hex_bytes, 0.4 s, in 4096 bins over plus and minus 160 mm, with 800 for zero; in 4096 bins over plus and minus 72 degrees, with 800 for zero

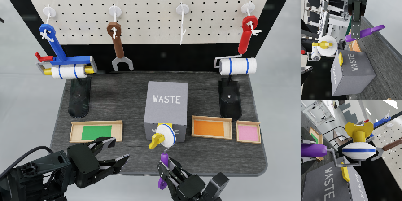R 3 741 230, -63 5 78, 72 43 55, 22. L -113 603 224, 72 48 51, -61 9 79, 54. Camera 865, -5 85 52, 100 5 0

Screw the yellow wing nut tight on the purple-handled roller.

9DE8A982490C7D553BFFF80480E7B38028028016EF
